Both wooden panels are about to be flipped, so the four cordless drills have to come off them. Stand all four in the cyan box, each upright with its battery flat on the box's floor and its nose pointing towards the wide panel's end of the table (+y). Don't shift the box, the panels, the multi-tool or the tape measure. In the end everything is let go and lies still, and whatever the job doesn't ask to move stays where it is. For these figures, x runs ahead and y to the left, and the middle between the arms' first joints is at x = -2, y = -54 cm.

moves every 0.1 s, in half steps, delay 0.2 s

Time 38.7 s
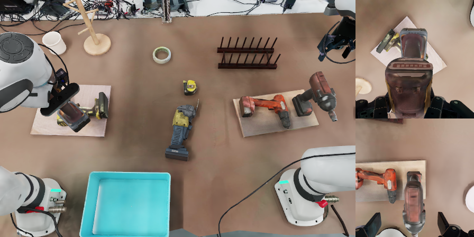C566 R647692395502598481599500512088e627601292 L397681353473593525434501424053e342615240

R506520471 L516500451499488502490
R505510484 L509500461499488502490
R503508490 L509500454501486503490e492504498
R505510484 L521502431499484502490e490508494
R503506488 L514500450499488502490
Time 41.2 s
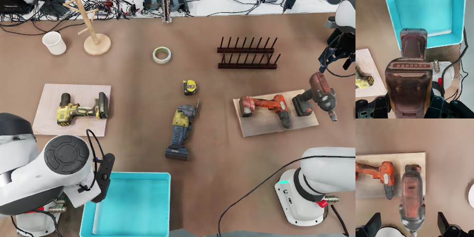C566 R649698386502598481599500512088e627601285 L423687284465593507483501402053e340622232

L504496474498488503490
L502496480499488502490
L504498470499490502490
L501496475499492502490
L497494486498492503490
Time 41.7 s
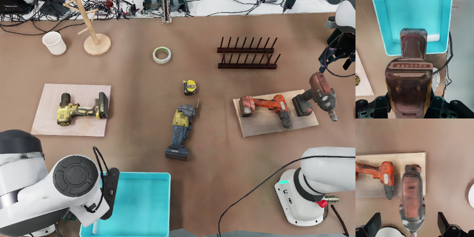C566 R649698386502598481599500512088e627601285 L427689272464593504492501400053e341623230

L497494493498492503490
L498494496498494503490
L498494496
L496494495499494502490
L498494492499492502490
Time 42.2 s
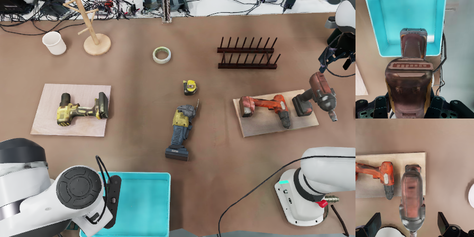C566 R649698386502598481599500512088e627601285 L429689268464593502495500400053e342623230

L498494492499494502490
L494494499
L492492505
L493492508
L493492508
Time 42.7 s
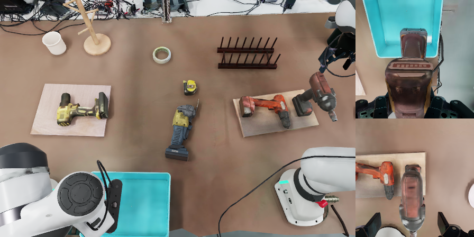C566 R649698386502598481599500512088e627601285 L430690265464593502496501400053e342624229

L493492508
L493492508
L494494506
L496496502
hold
hold
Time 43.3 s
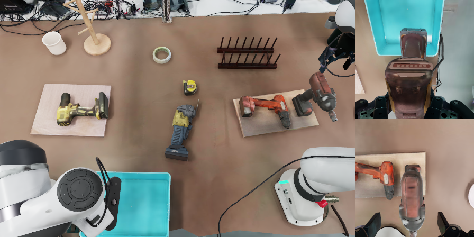C566 R649698386502598481599500512088e627601285 L429689266463593501498500400053e342623230

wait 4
R501508498 L503506502
R502518497 L507512504
R504542493 L513534506
R503558490 L517550506
R505572489 L514568504
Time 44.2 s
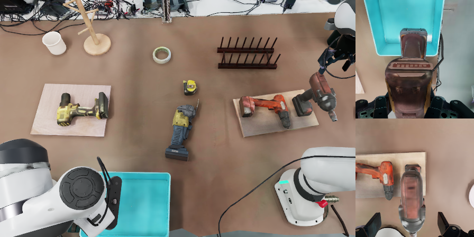C566 R649701385502598481599500512088e627601285 L429690266463593501498500400053e343623230

R505572489 L511572502
R503546495 L506550501
R502538497 L504550500
R503540495 L502558501
R501538494 L500554500
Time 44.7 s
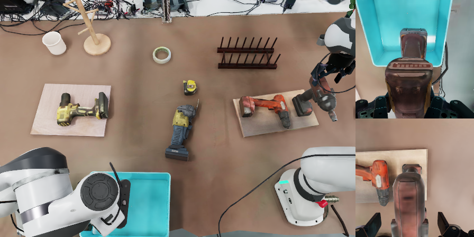C566 R650716383502598481599500512088e628601288 L432704267462593501498500400053e346622230

R502534497 L499550502e509494505
R501524498 L503542502e510492506
R502526497 L502544501
R503520499 L496540502
R502504501 L499518502
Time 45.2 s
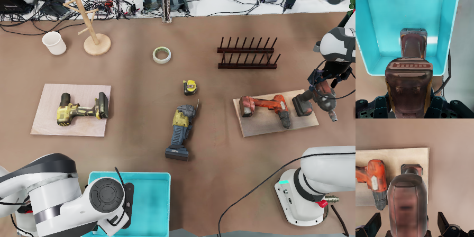C566 R650724381502598481599500512088e628601290 L432716267463593501497500400053e348621230

L502510501
R500500500500500500460 L501506503
R500500500500500500460 L498504503
R500500500500500500460 L501504503
R500500500500500500460 L499504502
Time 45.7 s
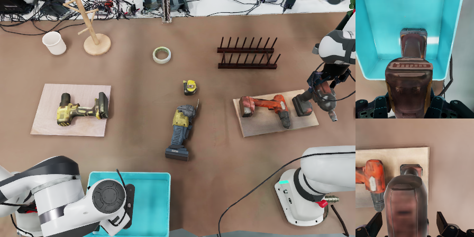C566 R650726381502598481599500512080e628601291 L432720267463593501498500400053e348621230

R500500500500500500460 L499504502
R502500501500500500460
R502500501500500500460
R500500500500500500460
hold
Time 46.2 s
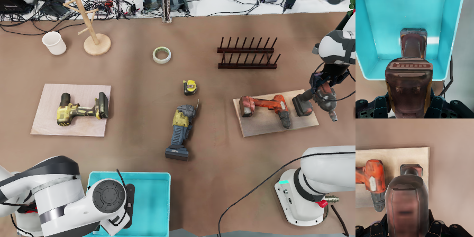C566 R650726381502598481599500512057e628601291 L432720267463593501498500400053e349621230

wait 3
L499502502502498501521
L501502503502498501521
L501502503500500500521
L499502497498502499515
L498504496500500500506
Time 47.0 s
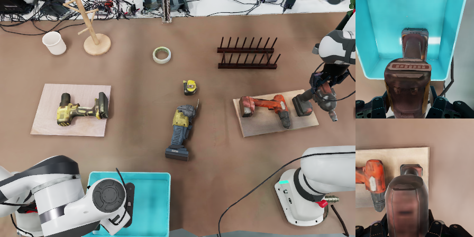C566 R650726381502598481599500512057e628601291 L432720267463593501499501400064e349621230

hold
hold
hold
hold
hold
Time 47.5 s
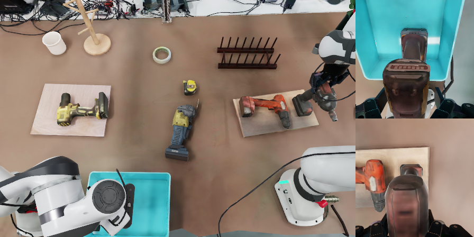C566 R650726381502598481599500512057e628601290 L432720267463593501498501400074e349621230

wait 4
R500494500
R500488500
R500468500
R500448500
R501420503
R499414506
R498428503
R497444501
R498452503
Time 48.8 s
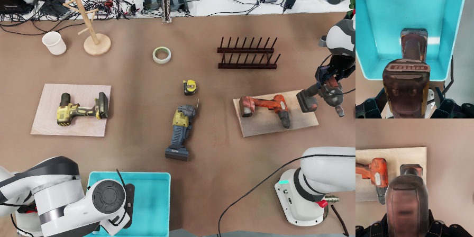C566 R651714381503598481599500512057e628601285 L432720267463593501498501400074e348621230

R498452503
R497456505
R496464502
R496468502
R496472502
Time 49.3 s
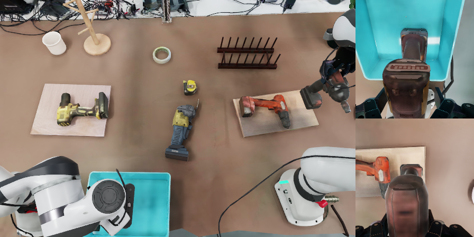C566 R651706381503598481599500512057e627601282 L432720267463593501498501400074e348621230

R496472502
R496470502
R496468502
R495468504
R493476503
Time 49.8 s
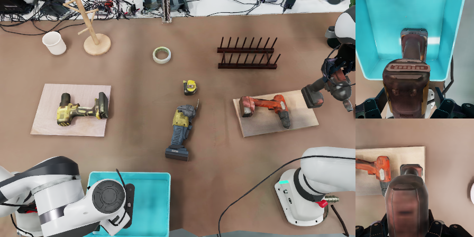C566 R651703381503598481599500512057e627601281 L432720267463593501498501400074e348621230

R495482501
R496484502
R496484502
R496482502
R496482502
R497486501
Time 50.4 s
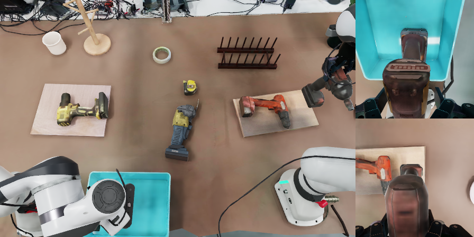C566 R651702381503598481599500512057e627601281 L432720267463593501498501400074e348621230

R499494502
hold
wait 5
R489500495 L503492499
R479500492500504500490 L507484500
R454500479500512500490 L514464499
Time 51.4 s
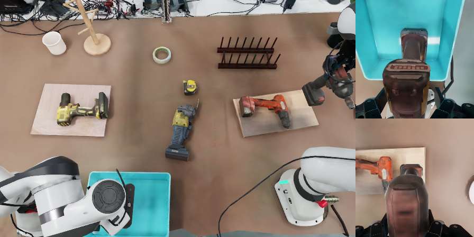C566 R650700381502598481599500512057e627601279 L432720267463593501498500400074e349621230

R436500471500514500490 L518450501
R446500474500510500490 L515456502
R448500478500510500490 L511462509499500502514
R451498477500514500490 L508462517501500498514
R432498470500516500490 L510452522499500497511
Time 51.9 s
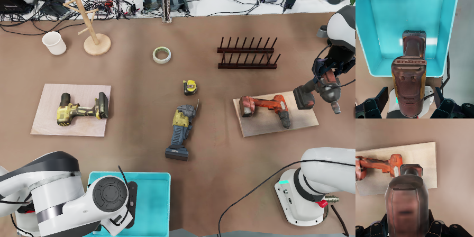C566 R638700376501598481600500503057e625602274 L435712267463593501498500400075e350620231

R452498475500510500490 L503466514
R459500480503510499490 L493480526500500496500
R456502476501514498490 L489482545502500492500
R431500467500514500490 L484474561501500487500
R450500474500508500490 L488484535500500493500
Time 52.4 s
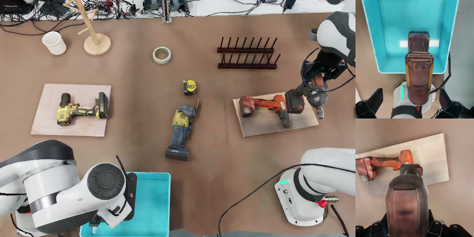C566 R626699371499598481600500492057e624604268 L437704273467594500498500400088e349620232

R463498480502510501490 L484492537500500493500e478504501
R461500479502514501490 L480494553502502489500
R435500465500516500490 L473490572500500484500
R450500474500510500490 L479494546501500491500
R461498476500510500490 L481496542502502492500
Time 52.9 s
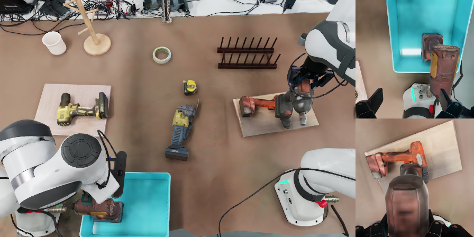C566 R612700365497598481598500482057e623606260 L433700286476597500499499400088e344622230

R458500477502514501490 L481492554502502489500
R437500464500516500490 L470492573500500484500
R452498471500510500490 L478496548501500491500
R462498477499510502490 L482496545502500492500
R460498478502516501490 L480494556502500489500
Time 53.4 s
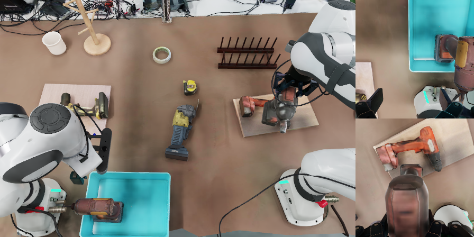C566 R598700357496598482596499472057e622609254 L427699300487599500498499400088e340625229

R437500464502516501490 L470494573499500486500
R455500470502510501490 L476498547501502491500
R462500474499512502490 L481496542502502492500
R460498478499516502490 L477496554502500489500e496500502
R439498465502516501490 L466498571499500486500
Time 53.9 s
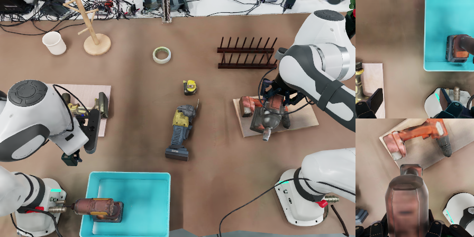C566 R587700350493598482593499463057e623613248 L422698312496600500498500400088e340625228

R455496470502510501490 L476500547499500490500
R464498474500512500490 L480500544501500491500
R459500475499516502490 L474500554502500489500
R439498465501516503490 L464502572501500487500
R457496474502510501490 L476502547501502491500
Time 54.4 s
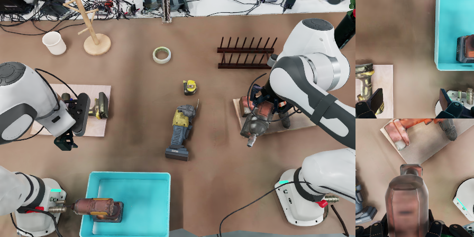C566 R575700343492598483588499453057e624615243 L416698326506600500498500400088e340624229

R465496477502512501490 L480502541501500491500
R461498476499516502490 L473504552502500489500
R441498462501516503490 L460508569501500487500
R458496472502512501490 L475506545500500493500
R464496478502514501490 L477506542500502493500
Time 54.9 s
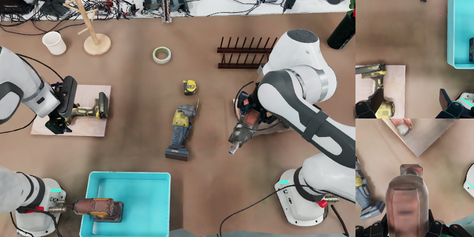C566 R560700333490598484582499443057e625618239 L408700342518598500498500400088e343620233

R460496478501516503490 L470508550500502488500
R440496464501516503490 L458516566500500484500
R457494474501512503490 L471512543501500491500
R464494478502512501490 L477510538501500494500
R461496479501516503490 L469514544502500489500
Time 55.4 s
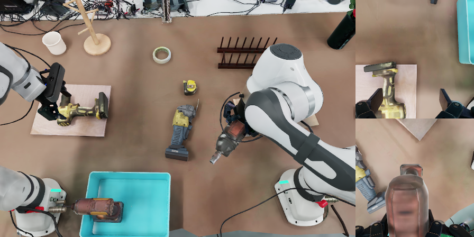C566 R550700325489598485577499436057e626621236 L401703352527596499498500400088e345614241

R443496463501518503490 L455524559499500486500
R459494475501514503490 L472516539499502490500
R465494481502514501490 L475514534501502491500
R459494480501516503490 L468522537501500487500
R441494462501516503490 L453538546500500484500
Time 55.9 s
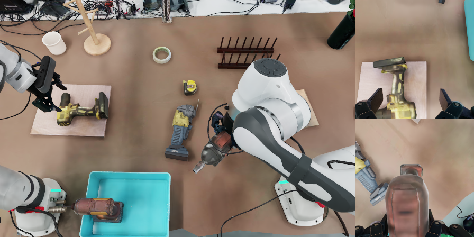C566 R539700316488598487570499428057e626623234 L394708362535594499497500400088e346609251

R459492475501512503490 L470524533501500491500
R466492482501514503490 L478520529501500491500
R460492481501518503490 L470530526501502487500
R443494463501518503490 L451550534500500484500
R458492477501512503490 L472530527501500491500
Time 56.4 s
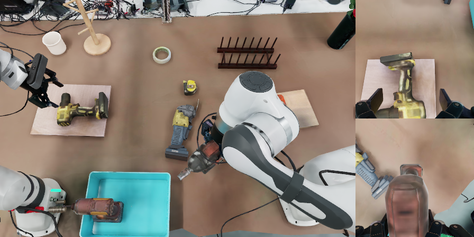C566 R529700308487598488562499421057e625624233 L386715370545589499498500400088e346605262

R464490485500514504490 L480526521501502491500
R460492485501518503490 L472536516501502487500
R441492462501518503490 L454558519500500484500
R457490474501512503490 L474534517502500489500
R464488485500512504490 L484524514501502491500
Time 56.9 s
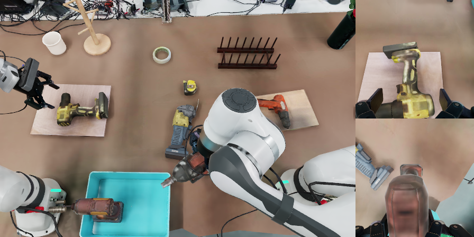C566 R517700298486598490553499415057e623626231 L376727375554584498498499400088e348603277

R459488487500518504490 L480528506502500489500
R440490464500520504490 L465544507500500488500
R457490474502512504490 L483526508500502493500
R464488485502512504490 L495508511500502496500
R459488487501518503490 L496502507503500495500
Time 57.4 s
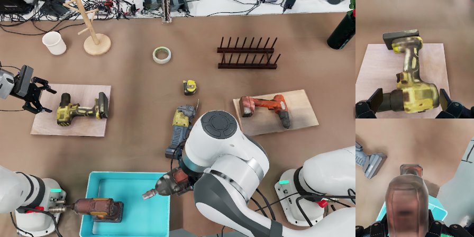C566 R505700285485598492544499410057e619627230 L369739376561579497497499400088e352602293

R440486464500520504490 L488512500501500494500
R456486476500512504490 L493510500
R464486485501512505490 L500498507
R462488486501518503490 L503492507
R442486465502520504490 L501494503
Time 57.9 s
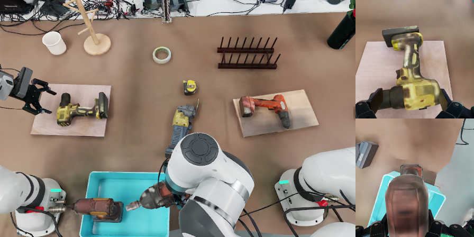C566 R496701277484598493535499406057e615629229 L368741377563578497497499400088e354603299

R456484476501512505490 L502496501
R462482486501512505490 L502496501
R460484485501518503490 L501496503
R445484467501518503490
R458482477500512504490
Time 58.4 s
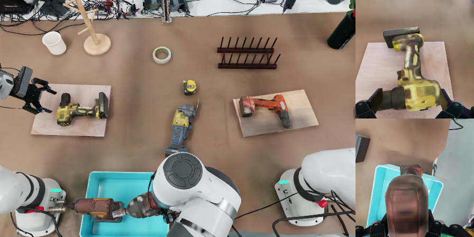C566 R487701268483598495524500403057e611632228 L368740377563577498497500400088e354603299

R471482494500512504490
R475482499500512504490
R468482490502510504490
R473482491501510505490
R480480502500510504490
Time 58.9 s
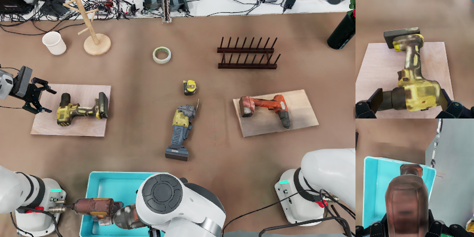C566 R479701260483599497516499401057e605635227 L368740377563577498497500400088e354603299

R483480508500508504490e490512497
R485480510500506504490e491512495
R484480507501506505490
R487480506501506505490
R485476505500508504490
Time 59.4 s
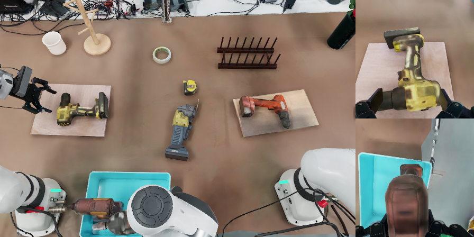C566 R475702256483599498513500401057e602638226 L368740377563577498497500400088e354603299

R484478507500508504490
R487480513500506504490e493508496
R491480515501504505490e498508496
R495480516501504505490
R495478516501504505490
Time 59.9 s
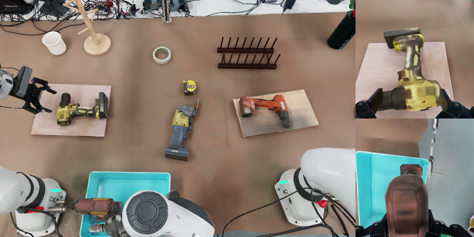C566 R473702254484599498510499401057e601639225 L368740377563577498497500400088e354603299

R495476516500504504490
R495476516500504504490
R495484511
R500494504
hold
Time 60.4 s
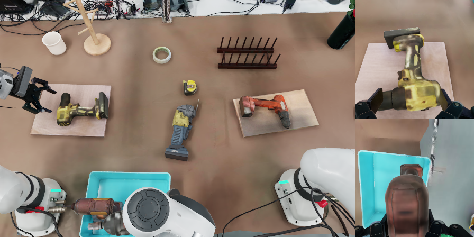C566 R473699256482598498509500400057e601640225 L368740377563577498497500400088e354603299

hold
R498496503
hold
hold
hold
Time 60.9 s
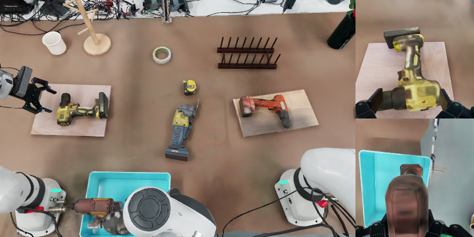C566 R473699256482598498509500400057e601639225 L368740377563577498497500400088e354603299

hold
R500508500 L510506499500500500493
R500514500 L517512499500500500493
R499532502 L540528496502500501495
R496546502 L555538498
R496538502e498526485 L545530499
R497540501e498528485 L539532501
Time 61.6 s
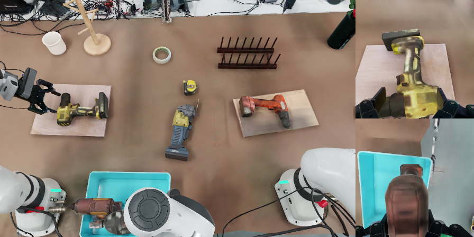C566 R473703256482598499509500400057e601641225 L373743377564577498497500400081e356604301

R497542498 L542534500
R500550500 L551542496
R500558504 L549548500
R498562503 L545546504
R498544499 L528534500
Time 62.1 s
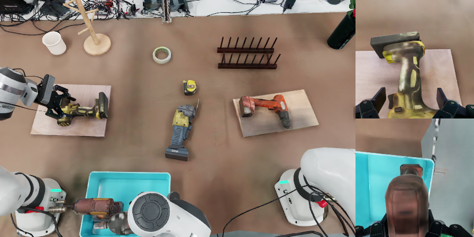C566 R473715256482598499509500400057e600646222 L386753376563577498496500400081e364606309

R499538502 L522530502
R498534503 L521522504
R500538504 L517522499
R500534504e499522490 L512518500
R499514502e502518492 L502502504
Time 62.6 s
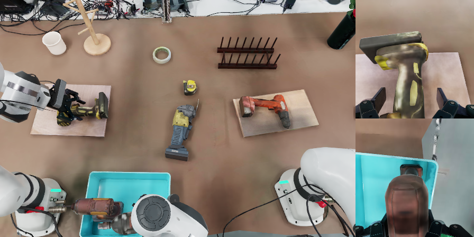C566 R472726256482598498509500400057e599650220 L393761376564577498497500400081e370609316

R500504500
L498500499500500500460
R502502504 L498500499500500500460
R502502504 L498500499500500500460
R502502504 L498500499500500500460
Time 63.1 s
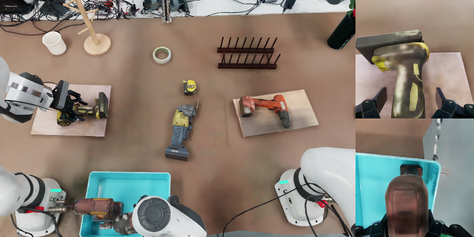C566 R472730256482598499509500400057e598653219 L394762376563577498497500400068e372610318

L498500499500500500460
L499500497500500500460
L500502496499500502460
L500502496499500502460
L500502496499500502460
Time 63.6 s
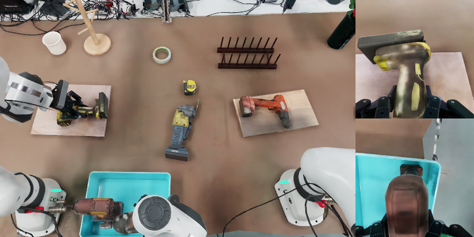C566 R472730256482598498509500400057e598653219 L394762377564577499497501400047e372610318

L500500496
L500500496
hold
hold
R502500501502500501521
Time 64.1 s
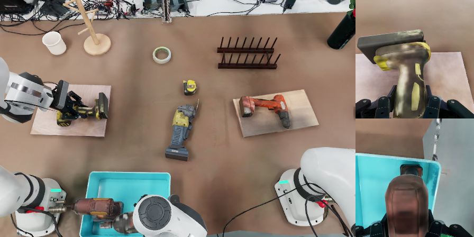C566 R472730256482598498509500400057e598653219 L394762376563578499497501400047e372610317

R502500501502500501521
R502500501500500500521
R504510493497500498514
R499512495498500499505
R498506496
